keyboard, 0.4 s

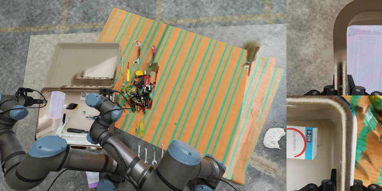R -305 888 52, 2 100 -1, 100 -2 -5, 16. L -871 886 81, 2 100 8, 100 -1 -5, 16. Camera 981, -8 99 13, 100 8 0

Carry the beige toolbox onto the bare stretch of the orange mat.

R> d1 x16 L> r2 x16
